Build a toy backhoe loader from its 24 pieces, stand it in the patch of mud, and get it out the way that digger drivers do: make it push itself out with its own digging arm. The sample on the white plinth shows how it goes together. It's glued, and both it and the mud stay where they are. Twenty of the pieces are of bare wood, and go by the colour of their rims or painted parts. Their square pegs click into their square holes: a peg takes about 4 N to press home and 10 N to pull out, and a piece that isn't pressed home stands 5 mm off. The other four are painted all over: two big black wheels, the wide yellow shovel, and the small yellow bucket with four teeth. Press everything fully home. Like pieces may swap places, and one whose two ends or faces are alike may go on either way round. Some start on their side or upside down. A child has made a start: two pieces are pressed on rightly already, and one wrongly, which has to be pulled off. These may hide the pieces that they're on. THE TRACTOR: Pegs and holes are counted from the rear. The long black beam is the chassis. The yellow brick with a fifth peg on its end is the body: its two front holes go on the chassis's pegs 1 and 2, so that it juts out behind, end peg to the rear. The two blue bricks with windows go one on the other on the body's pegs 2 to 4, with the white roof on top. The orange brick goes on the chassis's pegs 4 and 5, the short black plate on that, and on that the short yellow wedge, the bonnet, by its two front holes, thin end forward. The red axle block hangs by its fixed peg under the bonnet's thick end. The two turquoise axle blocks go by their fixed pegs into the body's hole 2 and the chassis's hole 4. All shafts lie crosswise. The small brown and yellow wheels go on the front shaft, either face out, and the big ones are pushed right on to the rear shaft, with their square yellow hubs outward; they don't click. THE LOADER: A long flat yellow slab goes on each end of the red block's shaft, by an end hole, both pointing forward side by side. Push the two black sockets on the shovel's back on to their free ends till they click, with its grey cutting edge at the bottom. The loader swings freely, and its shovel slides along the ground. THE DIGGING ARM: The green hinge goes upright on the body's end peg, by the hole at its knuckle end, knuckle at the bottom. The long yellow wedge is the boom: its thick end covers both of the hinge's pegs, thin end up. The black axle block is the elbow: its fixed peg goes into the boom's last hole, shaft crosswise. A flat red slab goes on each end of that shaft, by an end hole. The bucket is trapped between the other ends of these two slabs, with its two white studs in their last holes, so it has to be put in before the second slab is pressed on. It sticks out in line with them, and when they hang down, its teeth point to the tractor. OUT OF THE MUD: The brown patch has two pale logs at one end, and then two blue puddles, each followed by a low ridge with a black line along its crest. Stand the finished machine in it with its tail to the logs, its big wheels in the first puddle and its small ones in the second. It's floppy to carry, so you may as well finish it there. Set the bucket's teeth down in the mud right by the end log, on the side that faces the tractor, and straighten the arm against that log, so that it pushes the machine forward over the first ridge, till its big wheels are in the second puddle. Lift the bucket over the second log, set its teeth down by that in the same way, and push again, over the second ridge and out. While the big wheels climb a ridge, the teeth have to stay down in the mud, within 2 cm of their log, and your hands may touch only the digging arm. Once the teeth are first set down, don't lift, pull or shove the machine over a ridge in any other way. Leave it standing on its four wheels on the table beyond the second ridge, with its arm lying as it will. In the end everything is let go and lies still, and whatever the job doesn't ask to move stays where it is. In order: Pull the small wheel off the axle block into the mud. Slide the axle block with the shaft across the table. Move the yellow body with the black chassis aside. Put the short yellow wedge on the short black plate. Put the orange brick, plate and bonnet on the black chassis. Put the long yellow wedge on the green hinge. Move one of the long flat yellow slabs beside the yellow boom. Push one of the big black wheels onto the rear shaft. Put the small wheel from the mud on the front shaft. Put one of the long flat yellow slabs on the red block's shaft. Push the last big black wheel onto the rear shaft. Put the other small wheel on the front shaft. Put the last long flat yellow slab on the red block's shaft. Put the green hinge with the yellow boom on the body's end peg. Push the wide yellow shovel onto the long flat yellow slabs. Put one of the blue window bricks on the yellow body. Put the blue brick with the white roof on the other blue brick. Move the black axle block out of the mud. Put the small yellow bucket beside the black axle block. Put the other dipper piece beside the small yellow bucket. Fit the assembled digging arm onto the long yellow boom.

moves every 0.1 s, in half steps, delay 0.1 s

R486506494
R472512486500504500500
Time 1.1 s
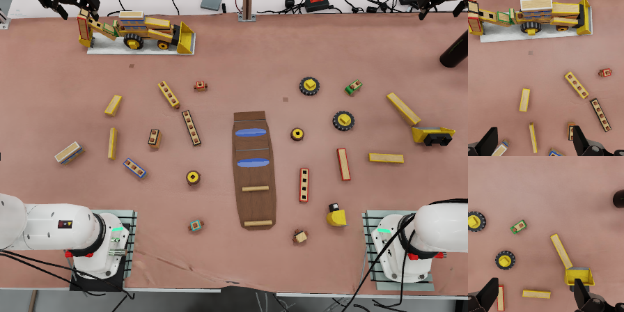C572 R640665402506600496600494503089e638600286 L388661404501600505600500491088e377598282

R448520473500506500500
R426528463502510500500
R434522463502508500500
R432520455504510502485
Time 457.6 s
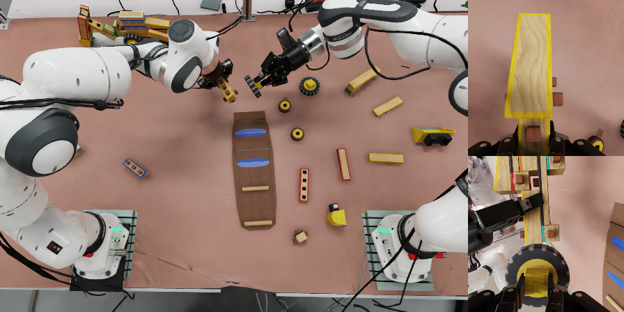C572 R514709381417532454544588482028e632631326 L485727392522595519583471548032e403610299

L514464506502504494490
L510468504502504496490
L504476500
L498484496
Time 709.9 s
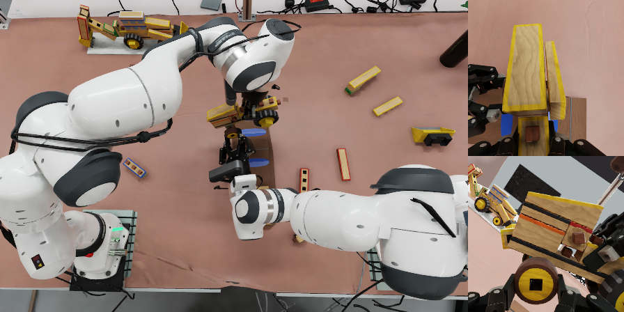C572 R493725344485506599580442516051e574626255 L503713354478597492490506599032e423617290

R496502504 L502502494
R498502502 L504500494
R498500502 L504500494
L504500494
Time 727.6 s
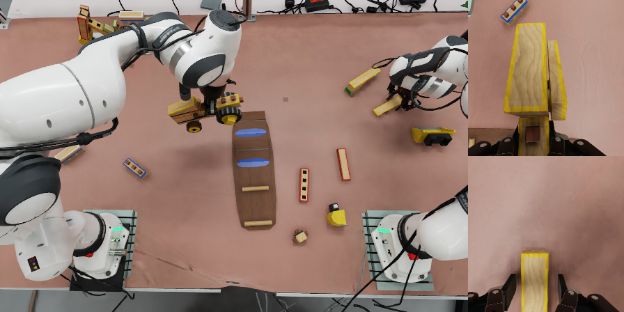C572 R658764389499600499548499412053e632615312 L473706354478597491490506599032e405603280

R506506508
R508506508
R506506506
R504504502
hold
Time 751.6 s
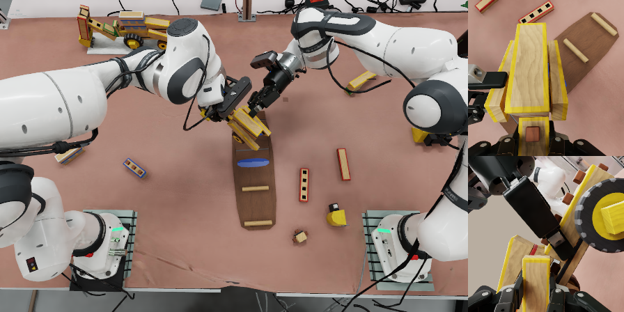C572 R506702347438505422455580541032e613635324 L492706349525596488437507423032e397599277

L498502494
R500502504 L498502494
R502502504 L498502494
R502502504 L498502494
R498502500 L500500500500498500490
R496502496 L502498504
R494502492498498500490 L506496508502496498490
R490502488 L508494512
R488502484 L510494518504496498490
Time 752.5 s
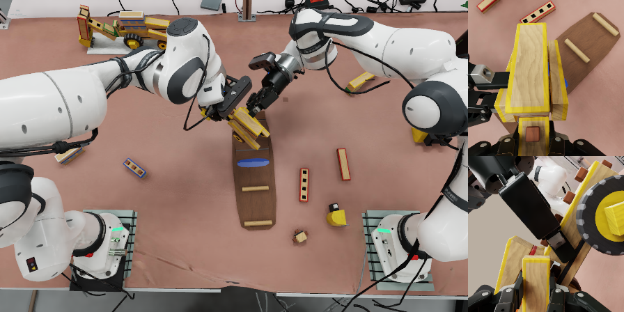C572 R505702346438505421455580541032e612635324 L492706349526596489437508423032e397599277

R486502480 L514492522506496496490
R484502478498496500490 L516490526506494496490
R482502474 L518488530508494496490
R482502474 L518488530508494496490
R484502474 L518488530508494496490
R484502474 L518488530508494496490
R484502474 L518488530508494496490
R488502480 L514490524506496496490
R490502486 L512492518504496498490
R492502488498498500490 L510494514
R494502492 L506496510502498498490
R496500496498500500490 L504498504
R498500500 L500500500500500500490
R500500502 L500500498
R502500504 L498500496
R500500504 L498500496
R500500504 L498500496
R500500504 L498500496
R500500504 L498500496
R500500504 L498500496
R500500504 L498500496
R502500504
R502500504
R502498506
R502498506
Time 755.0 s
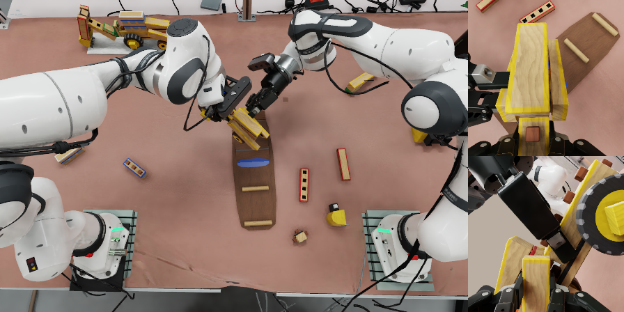C572 R505702346439505421455580540032e612635324 L492707349525596488437507422032e397599277

R502498504
R502498504
R502498504 L500500496
L500500496
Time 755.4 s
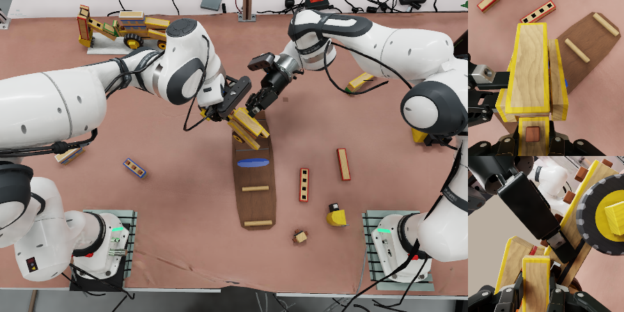C572 R505702346439504421455580539032e612635324 L492706349526596489438508422032e396599276

L500500496
L500502496
L500502496
R504502504502502500514 L500502496
R504502506502502500512 L500502496
R504502506502502500512 L500502496
R504502506502502500507
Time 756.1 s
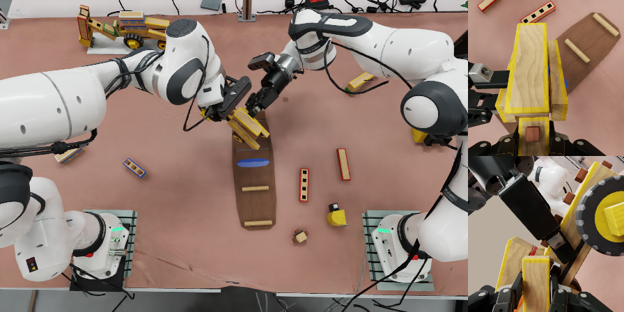C572 R505702346439504421455580540040e612635324 L492706348526596489437508422032e396599276

R508502506 L498498504
R512504508 L496494510
R524502522 L496494510
R534502534 L496494510
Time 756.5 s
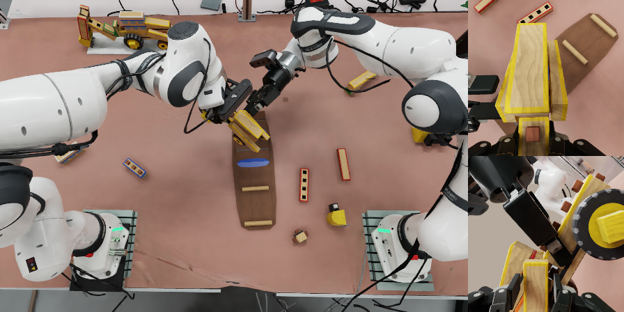C572 R506701348438504422455580540044e613635324 L493707347525596488437507423032e396599276

R542502542 L496496510
R546506542 L498498508
R546516530506492496500 L498500504
R546524518510490494500
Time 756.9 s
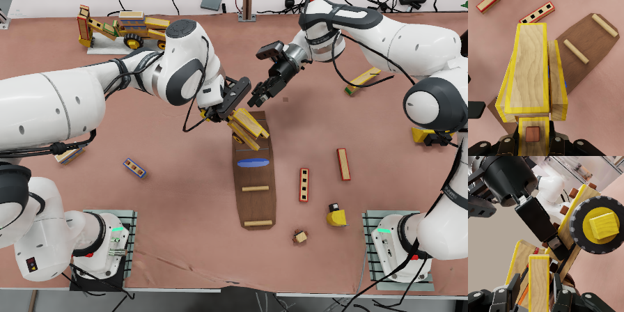C572 R511700356436504423455579541044e615637326 L492706348526596489438508422032e396599276

R558534517520486490500
R572540517528484488500
R586544523534482488510
R594544525538482488510
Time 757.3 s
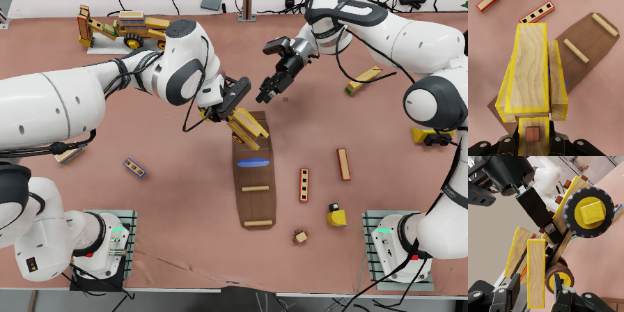C572 R518703361439512422457578546044e617638327 L492706348526596489437508422032e396599276

R592538523536482490510
R592536521538482490500
R594534521538480488500
R590532519538480488500
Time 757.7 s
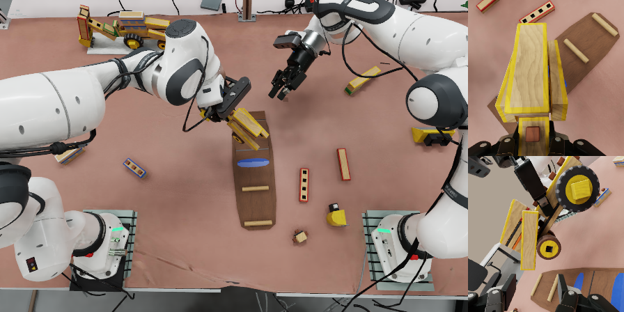C572 R530709367444528422459572555054e618637328 L492706348526596489437508422032e396599276

R592532521538480488500
R594534523538482488500
R590536523538482488500
R592536525538482488500
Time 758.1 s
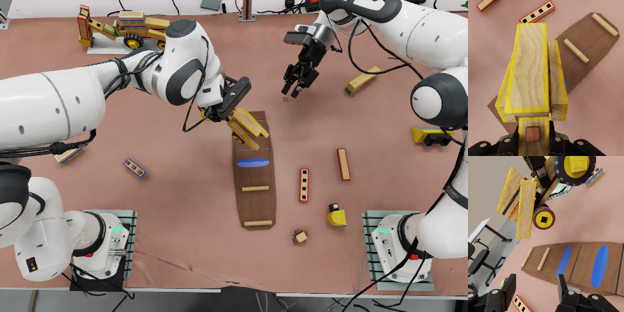C572 R542714372451543424458565564054e620635326 L492706348526596489437508422032e396599276

R594538525540482488500
R590536523538484488500
R594534521538482488500
R598534517538482488500
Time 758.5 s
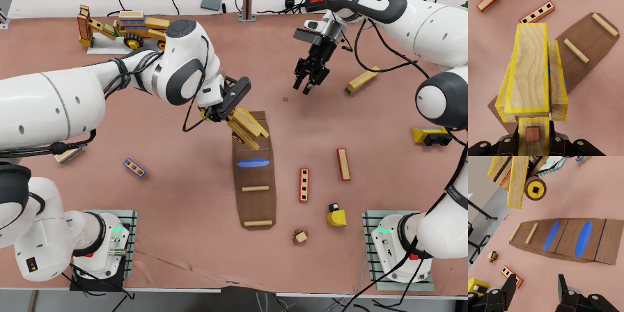C572 R552718377457556429458557571054e621633325 L492706348526596489437508422032e396599276

R596532515536482488500
R598532515536482488500
R600532515538480488500
R596530513536480488500
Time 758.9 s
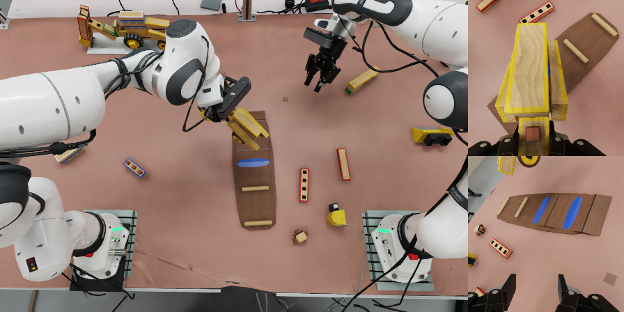C572 R565724384464571439457546578054e623628322 L492706348526596489437508422032e396599276

R598528513536480486500
R600528513536480486500
R598526513534480486500
R600526513534480486500
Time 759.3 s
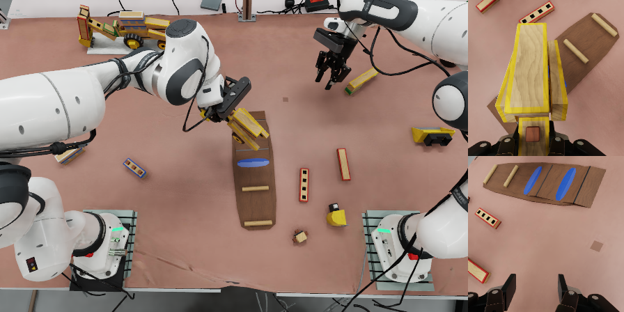C572 R577729390472582450455535582054e624624319 L492706348526596489437508422032e396599276

R602526513536478486500
R596524511534478486500
R598522511534478486500
R598522511536478486500
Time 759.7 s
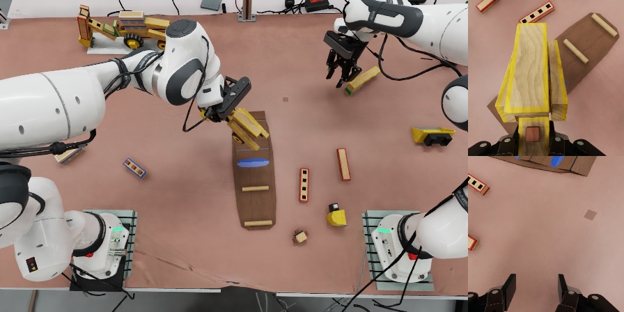C572 R590735396479590463453524585054e626620316 L492706348526596489437508422032e396599276

R596520511534478486500
R594518509532478486500
R588516505530480486500
R580512503526480486500
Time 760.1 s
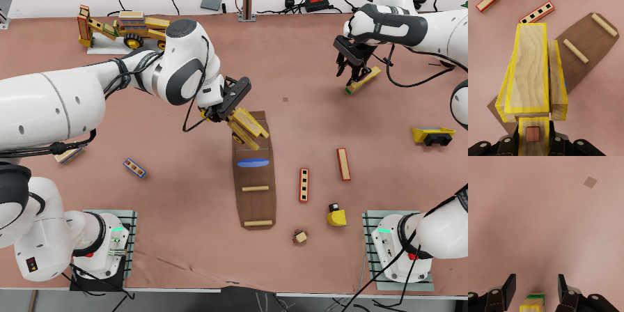C572 R601740402485596478449512585054e627617313 L492706348526596489437508422032e396599276

R560504495520482490500
R552500493516482490500
R548498492516484492500
R546498492514484492500
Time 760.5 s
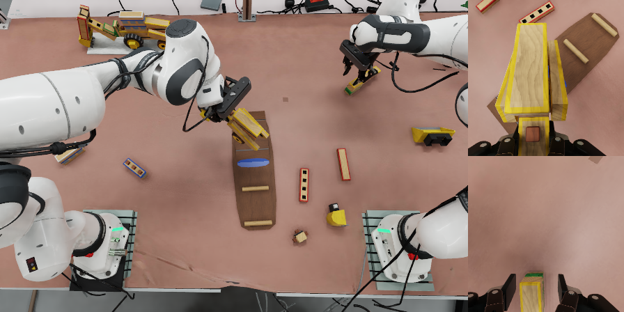C572 R609743405490599487447506585054e628615311 L492706348526596489437508422032e396599276

R544498490512484492500
R536494486508486492500
R532492486508486492500
R532492488508486494500
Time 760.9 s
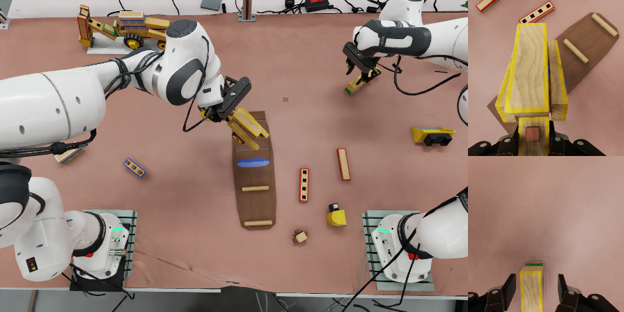C572 R612744406492599491446503584054e629614311 L492706348526596489437508422032e396599276

R534492488510486494500
R530492486508486494500
R530492484506486494500
R528490484506486494500
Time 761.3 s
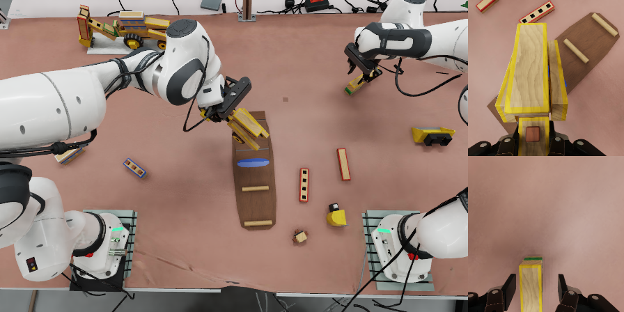C572 R614745407492600494445501584054e629614310 L492706348525596489437508422032e396599276

R526490484506486494500
R524488482504488494500
R520488480504488494500
R518486480504488494500
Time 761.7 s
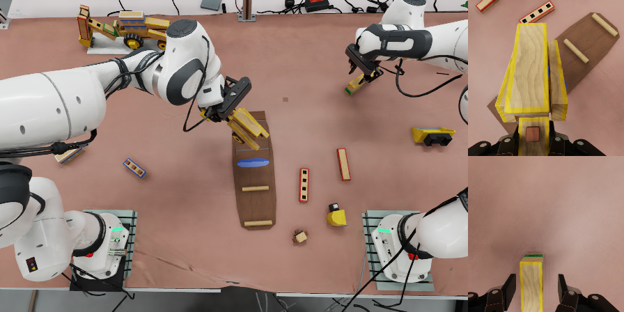C572 R615745407493600495445500583054e629614310 L492706348525596489437508422032e396599276

R518486480504488494500
R518486480502488494500
R514488482502490496500
R508490486502494498500
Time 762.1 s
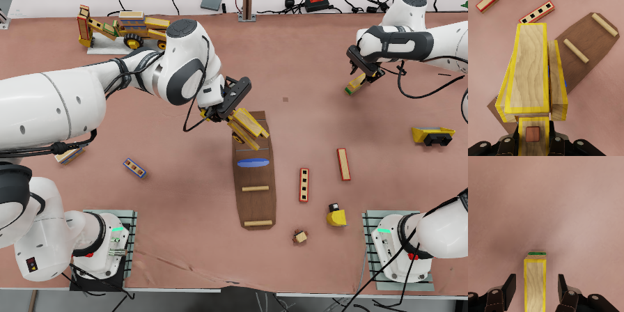C572 R617744406495600496442500582054e630613309 L492706348525596489437508422032e396599276

R504496492
hold
R498504502
R498504506
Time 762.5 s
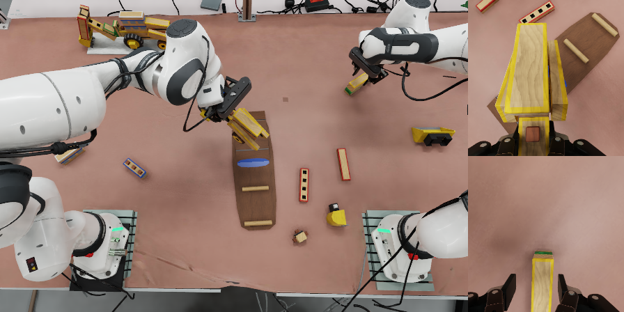C572 R618743404495600497440500580054e630611307 L492706348525596489437508422032e396599276

R498504506
R498504506
R498504506
R500504506
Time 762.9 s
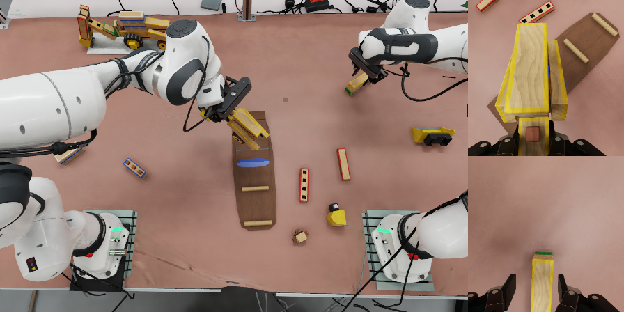C572 R618743404495600497440500580054e630611307 L492706348525596489437508422032e396599276

R500504506
R500504506
R498504506
R498504506
R498502506
R498502504
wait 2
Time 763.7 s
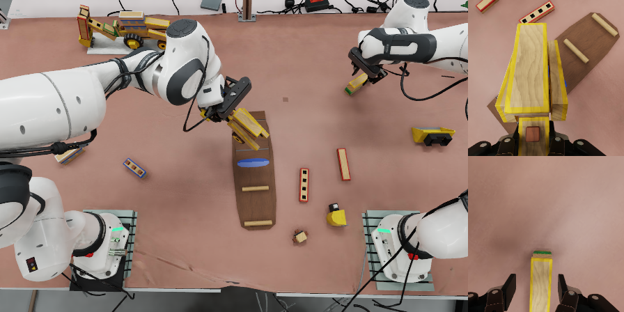C572 R618744405495600497440500580054e630612307 L492706348525596489437508422032e396599276

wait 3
R498506498
R498512500
R496528500500504500500
R494544500
